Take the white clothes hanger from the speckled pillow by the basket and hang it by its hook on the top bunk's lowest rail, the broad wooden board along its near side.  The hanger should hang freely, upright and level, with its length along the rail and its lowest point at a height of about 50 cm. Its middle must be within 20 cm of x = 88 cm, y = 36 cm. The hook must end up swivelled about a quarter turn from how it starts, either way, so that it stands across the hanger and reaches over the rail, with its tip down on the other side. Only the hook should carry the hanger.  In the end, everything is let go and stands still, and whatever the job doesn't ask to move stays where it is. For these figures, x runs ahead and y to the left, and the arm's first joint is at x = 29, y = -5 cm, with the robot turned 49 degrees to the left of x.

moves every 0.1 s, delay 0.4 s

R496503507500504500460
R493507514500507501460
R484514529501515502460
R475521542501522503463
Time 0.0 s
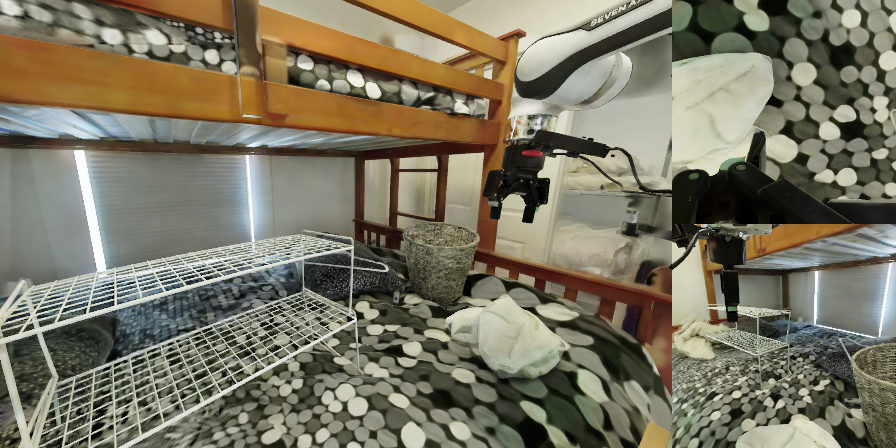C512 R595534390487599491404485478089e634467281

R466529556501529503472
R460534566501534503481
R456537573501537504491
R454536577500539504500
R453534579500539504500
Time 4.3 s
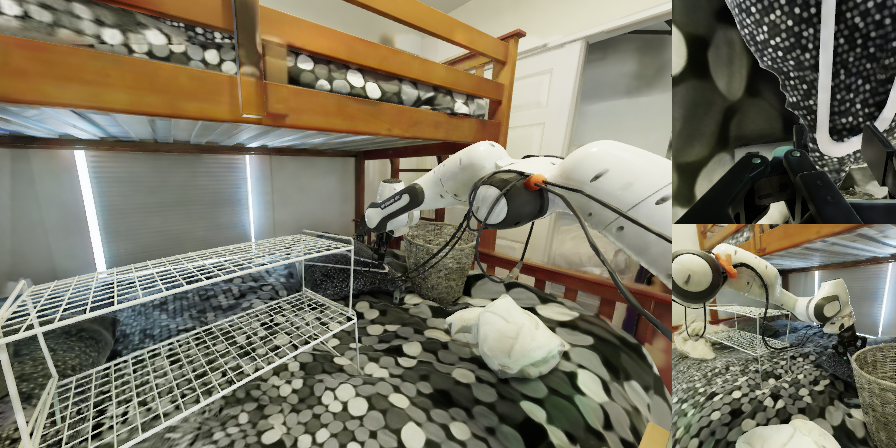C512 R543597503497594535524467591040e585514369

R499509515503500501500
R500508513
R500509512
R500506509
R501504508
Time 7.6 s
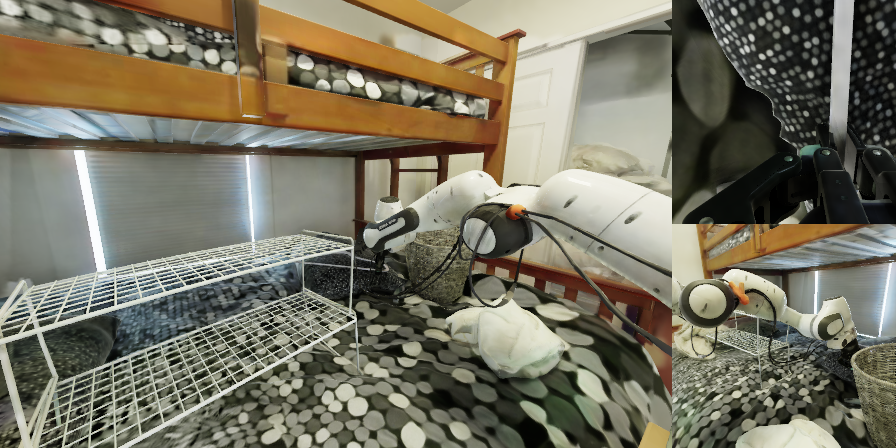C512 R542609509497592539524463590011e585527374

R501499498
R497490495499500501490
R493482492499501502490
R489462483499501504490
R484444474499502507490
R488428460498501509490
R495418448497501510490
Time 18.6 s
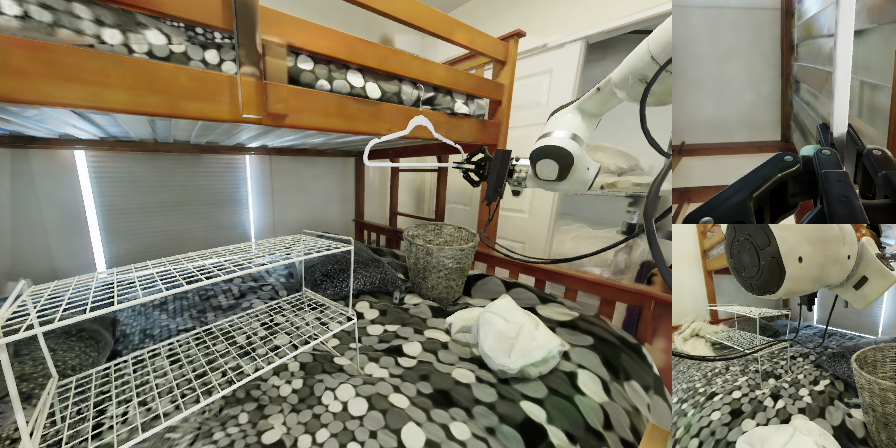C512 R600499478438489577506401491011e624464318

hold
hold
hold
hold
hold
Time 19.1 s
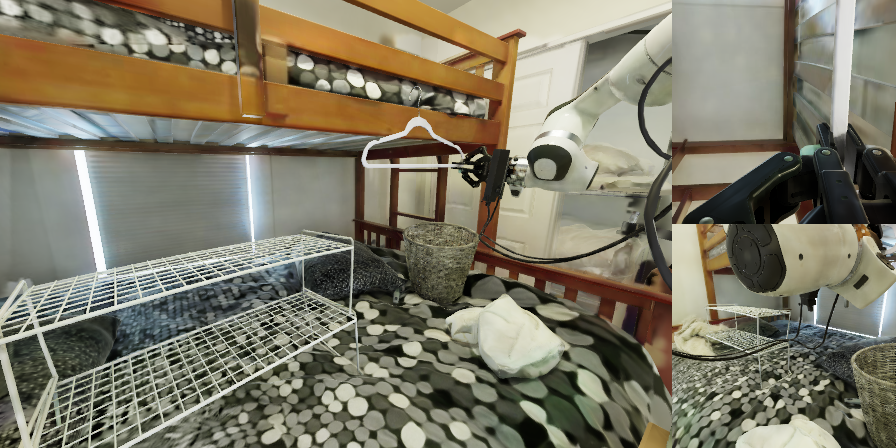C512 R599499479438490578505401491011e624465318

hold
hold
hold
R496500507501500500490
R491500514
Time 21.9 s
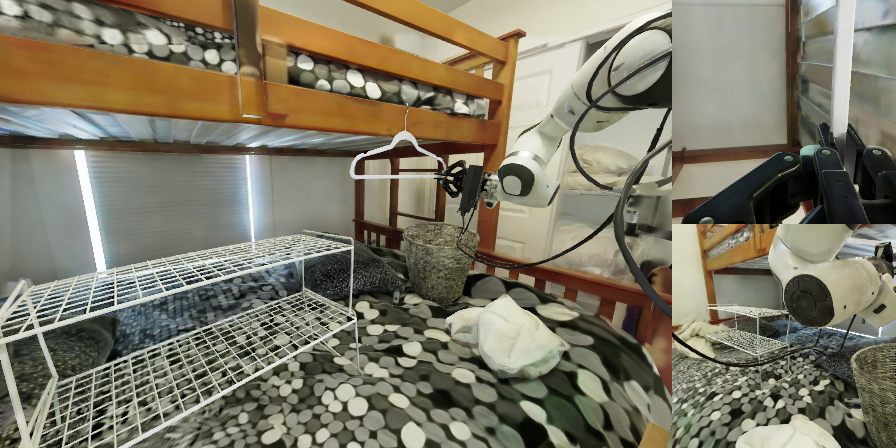C512 R590508493438486577509401490011e615470335

hold
hold
hold
hold
hold
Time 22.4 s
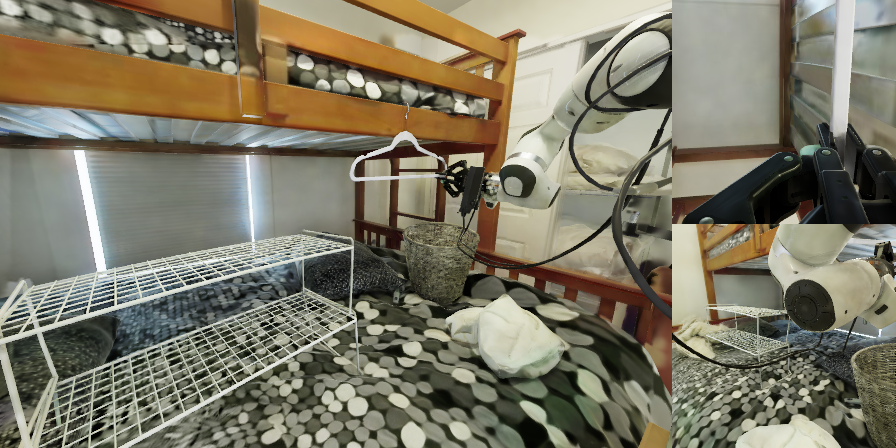C512 R591508493438484577509401486011e615470335

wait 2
R499500500499500500525
R499500500499500500525
R500499500499500500525
R500500500499500500516
R500500500499501500507
hold
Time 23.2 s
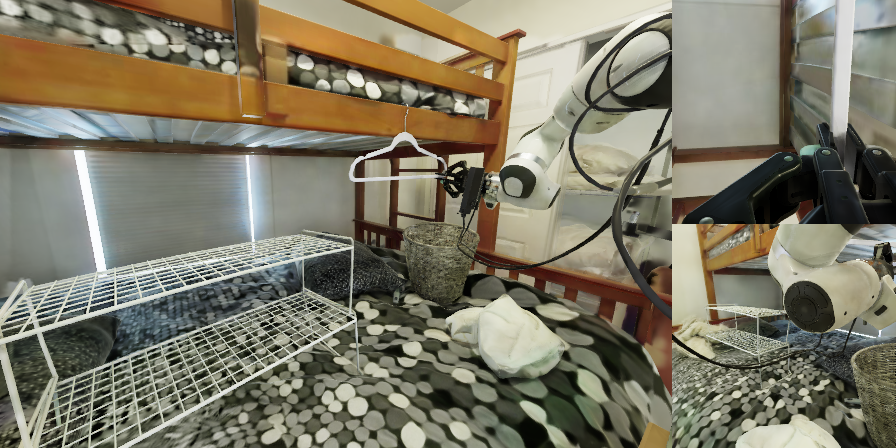C512 R591508493438484577508401486020e615470335

hold
hold
hold
hold
hold
hold
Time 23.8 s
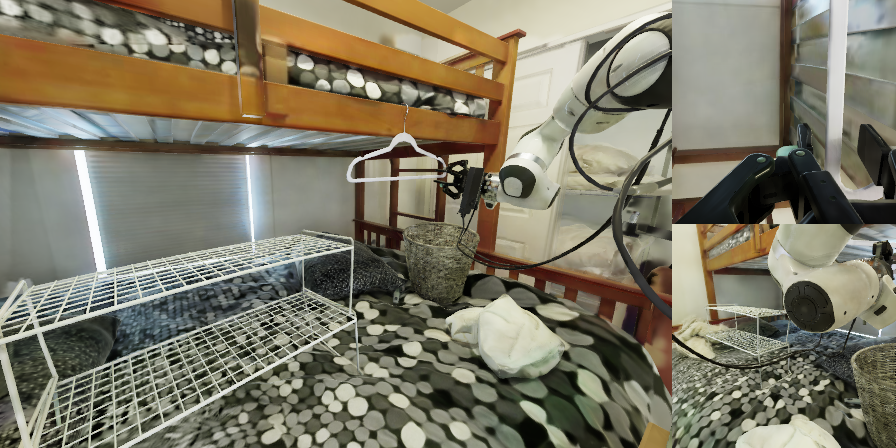C512 R591508493438484577508401487036e615470335

R505500494
R510500487
R521500473
R530500461
R535499452
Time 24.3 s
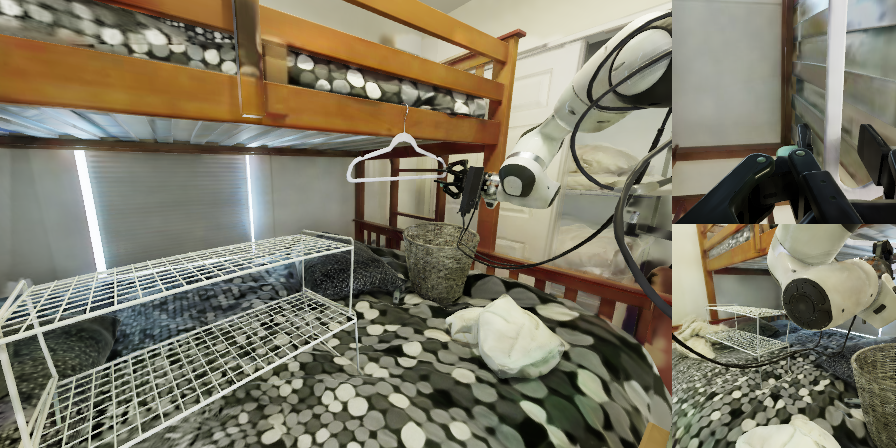C512 R591508493439485577508401487036e616469334

R536498446
R528497452503497500500
R519497459503497500500
R508498472503497499500
R501499482503497498500
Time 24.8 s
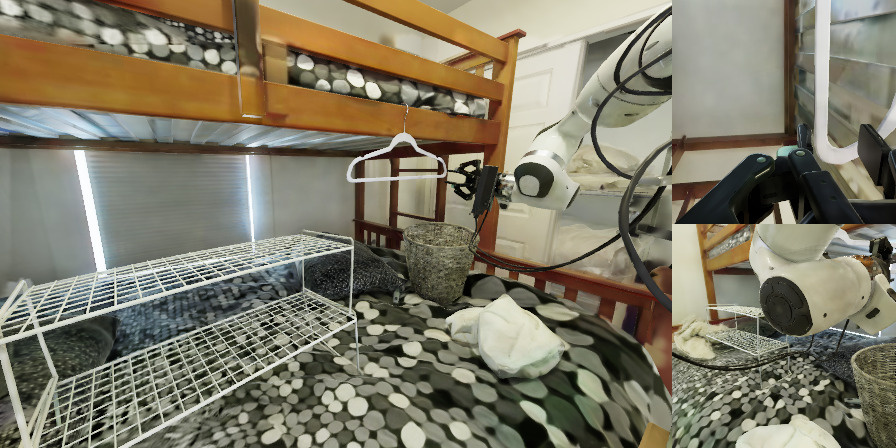C512 R600509485440486579509401489036e619467328

R497500490503496498500
R497501494503497498500
R497501496503497498500
R498501496503497498500
R499501497502498498500
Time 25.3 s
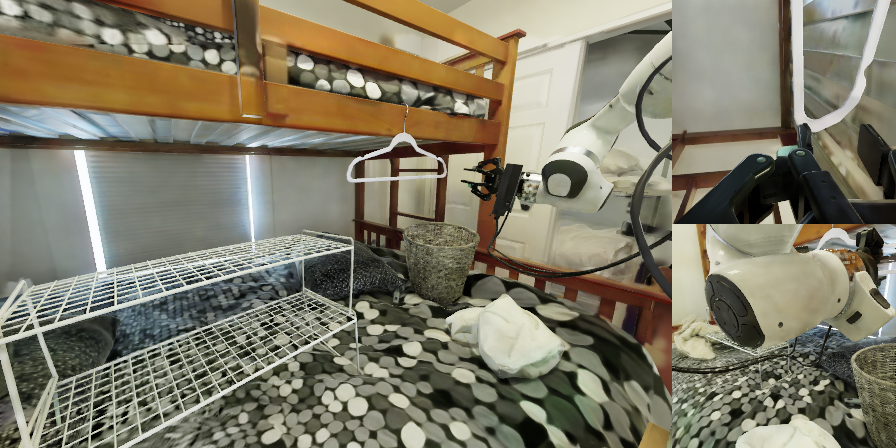C512 R607507474441485579510401489036e625465318

hold
hold
hold
hold
hold
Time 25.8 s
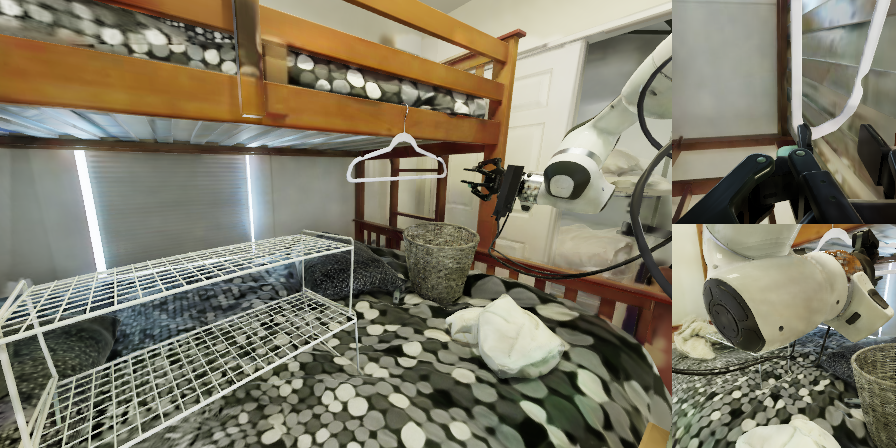C512 R607508473439484578509401487036e626465318

hold
hold
hold
hold
hold
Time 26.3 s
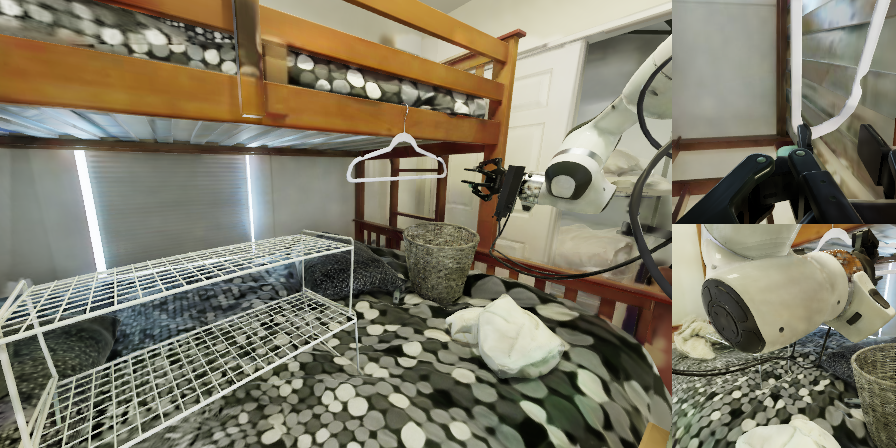C512 R606508473439484577509401487036e626465318

hold
hold
hold
hold
hold
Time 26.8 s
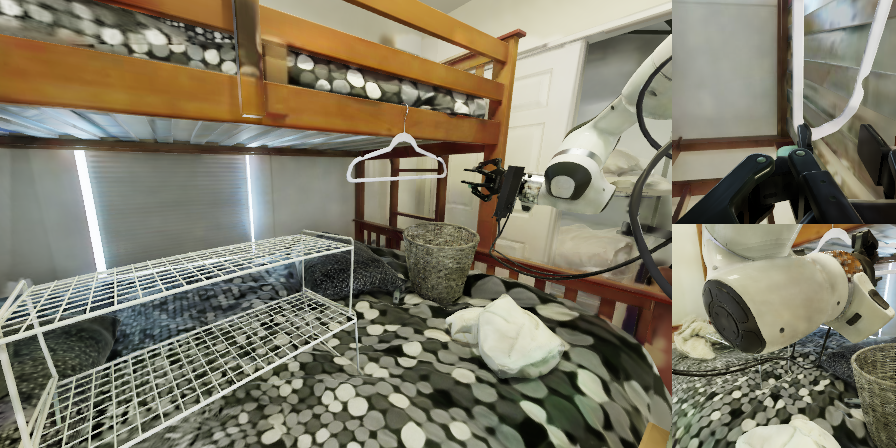C512 R606508473438484577509401487036e626465318

hold
hold
hold
hold
hold
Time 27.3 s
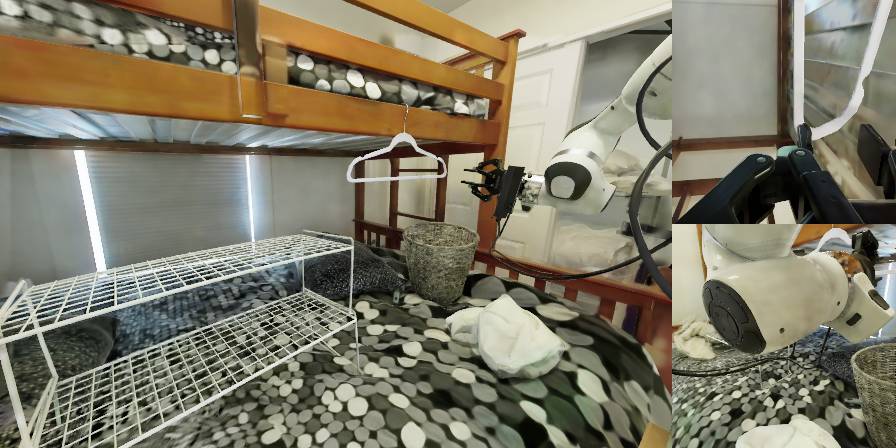C512 R606508473438484577509401487036e625465318

done
